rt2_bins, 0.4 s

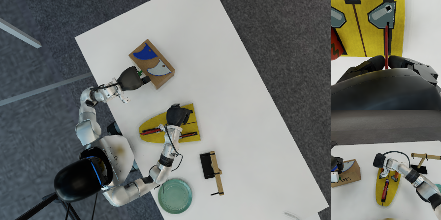R 381 53 96, 38 -10 -92, 20 98 -2, 2, tips -20 77 118, -20 95 119, -53 48 55. L 266 255 196, 29 -7 -96, 94 -19 29, 0, tips 20 79 117, 25 96 115, 58 47 55. Camera 298 64 1049, 2 4 -100, 92 -40 0

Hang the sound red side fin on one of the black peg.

0 111 103 155 149 119 132 255 128 128 128 128 128 128 128 128 128 128 128 128 128 128 128 255 128 128 128 128 128 128 128 128 128
